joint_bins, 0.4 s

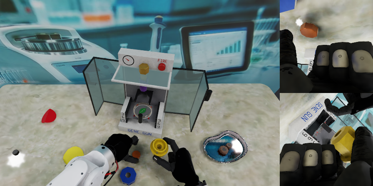R joints -101 -54 45 -90 -25 -15 -50, 368 -90 115, 46 89 -1, -89 46 -1, 44, tips -44 -95 214, -42 -161 211, -15 -109 143, -2 -110 132, 8 -111 124. L joints 95 -68 -58 -101 72 4 -21, 400 15 36, 4 -58 -82, 100 7 0, 55, tips -39 94 212, -40 170 211, -10 112 139, 3 112 130, 13 114 120. Camera 74 -14 715, 70 0 -72, -1 -100 0

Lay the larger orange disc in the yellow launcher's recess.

128 128 128 128 129 126 129 71 128 128 128 128 128 128 128 128 128 128 128 128 128 128 128 128 128 128 128 128 128 128 146 128 128 128 128 128 128 128 128 128 128 128 128 128 128 128
